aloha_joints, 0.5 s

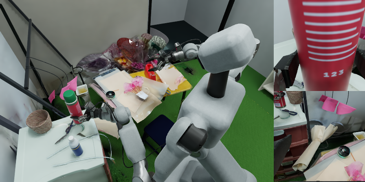R joints 5 -4 -40 129 85 -14 -12, 461 -145 433, 65 68 -34, 72 -69 0, 100. L joints 50 -61 -14 -115 -44 30 -59, 603 370 337, 86 47 -21, 48 -88 0, 66. Camera -47 593 1135, 43 -54 -73, -78 -63 0
[0.876, -1.060, -0.251, -2.011, -0.761, 0.519, -1.025, 0.66, 0.081, -0.078, -0.694, 2.245, 1.491, -0.245, -0.215, 0.99]

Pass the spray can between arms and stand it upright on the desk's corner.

[0.811, -1.051, -0.119, -2.016, -0.753, 0.514, -0.771, 0.25, 0.081, -0.078, -0.694, 2.245, 1.491, -0.245, -0.215, 1.00]
